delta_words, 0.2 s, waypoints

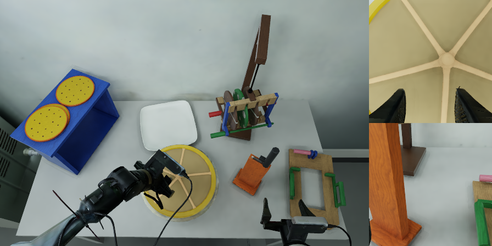R 290 794 179, 5 28 96, 100 -3 -4, 99. L -81 751 254, 31 87 38, 75 2 -67, 36. Camera 944, -2 86 51, 100 2 0

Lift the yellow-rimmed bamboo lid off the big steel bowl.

L right 17 down 6 away 2 tipnear 2 cw 2 tipleft 1
